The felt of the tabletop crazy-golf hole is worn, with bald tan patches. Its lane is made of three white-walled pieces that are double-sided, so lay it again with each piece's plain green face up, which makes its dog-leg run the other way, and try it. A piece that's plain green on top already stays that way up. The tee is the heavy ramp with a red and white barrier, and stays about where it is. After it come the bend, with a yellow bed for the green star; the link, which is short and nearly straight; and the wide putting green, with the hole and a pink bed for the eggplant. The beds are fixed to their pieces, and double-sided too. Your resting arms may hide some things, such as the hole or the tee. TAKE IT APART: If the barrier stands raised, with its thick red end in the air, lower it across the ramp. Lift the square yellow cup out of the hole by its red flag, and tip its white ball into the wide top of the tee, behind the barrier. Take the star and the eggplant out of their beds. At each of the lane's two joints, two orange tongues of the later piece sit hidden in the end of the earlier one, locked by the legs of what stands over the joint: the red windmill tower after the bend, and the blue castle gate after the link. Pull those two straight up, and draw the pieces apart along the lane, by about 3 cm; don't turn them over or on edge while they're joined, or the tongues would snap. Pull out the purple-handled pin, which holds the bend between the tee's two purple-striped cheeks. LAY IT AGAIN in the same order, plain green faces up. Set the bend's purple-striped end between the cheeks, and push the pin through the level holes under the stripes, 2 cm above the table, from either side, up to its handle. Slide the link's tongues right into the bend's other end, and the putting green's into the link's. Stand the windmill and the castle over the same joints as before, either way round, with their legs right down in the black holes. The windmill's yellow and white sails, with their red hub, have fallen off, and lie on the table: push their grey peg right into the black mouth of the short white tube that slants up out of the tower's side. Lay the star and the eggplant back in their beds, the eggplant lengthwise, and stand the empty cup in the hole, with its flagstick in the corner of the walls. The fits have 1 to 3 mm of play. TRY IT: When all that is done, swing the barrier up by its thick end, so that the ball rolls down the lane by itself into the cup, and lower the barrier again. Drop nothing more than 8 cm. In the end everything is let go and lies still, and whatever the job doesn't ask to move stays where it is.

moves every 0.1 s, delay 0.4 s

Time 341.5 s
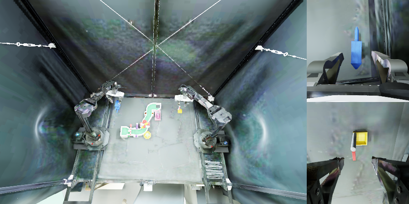C564 R569781376499598482400500505043 L422782387495595471401499513058

R494506495 L504507498499502499500
R496507496 L503508497
R498509497 L502509496
R499510497 L502510496
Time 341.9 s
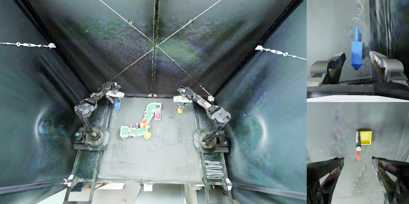C564 R567783374499598482400500503043 L422783386496596471401499513051

R498510497 L502511496
R498510497 L502511496
R498510498 L502511497
R499510497 L502511497
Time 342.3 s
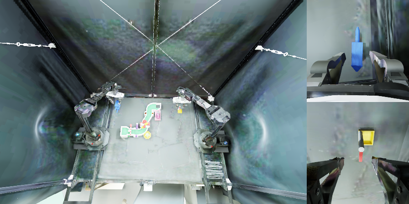C564 R566785373499598482400500502043 L422784386496596471401500513051

R499510497 L501511496
R499510497 L501512496
R499510498499500500500 L501512496498501501500
R499508498 L500510497
